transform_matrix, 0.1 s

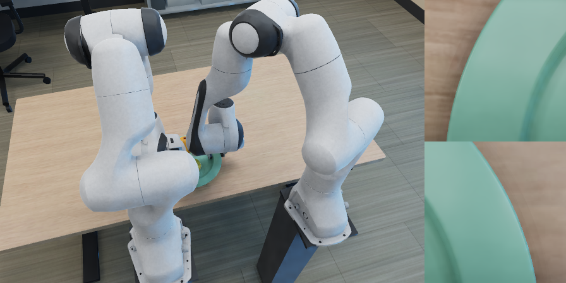R 308 -17 58, 0 6 -100, -2 -100 -6, 37. L 307 193 56, -1 -7 -100, 0 -100 7, 37. Camera -409 204 1072, 60 -17 -78, -27 -96 1
right matrix: 1.000 -0.016 0.003 0.308 -0.016 -0.998 0.063 -0.017 0.002 -0.063 -0.998 0.058; gripper: 0.037
left matrix: 1.000 0.002 -0.011 0.307 0.001 -0.997 -0.073 0.193 -0.011 0.073 -0.997 0.056; gripper: 0.037

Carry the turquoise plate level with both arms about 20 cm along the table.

right matrix: 1.000 -0.003 0.000 0.306 -0.003 -0.997 0.073 0.028 -0.001 -0.073 -0.997 0.072; gripper: 0.033
left matrix: 1.000 -0.012 0.005 0.307 -0.012 -0.998 -0.070 0.226 0.005 0.069 -0.998 0.071; gripper: 0.033
